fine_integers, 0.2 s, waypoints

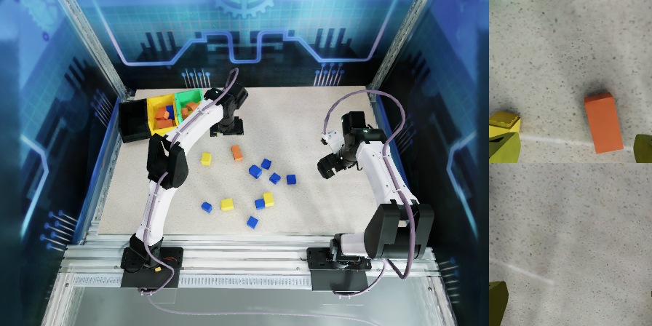R 279 -311 150, 25 -1 -97, 46 -88 12, 88. L 437 68 115, 24 6 -97, 8 -100 -4, 66. Camera -159 -27 943, 49 3 -87, 1 -100 -3
27859,-31142,15022,29602,7483,3660,8781,43688,6759,11497,-30684,-1218,-3779,6623

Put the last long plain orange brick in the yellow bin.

27796,-31080,15006,29545,7423,3670,8828,40315,3332,6897,-30518,-5055,-2986,6704
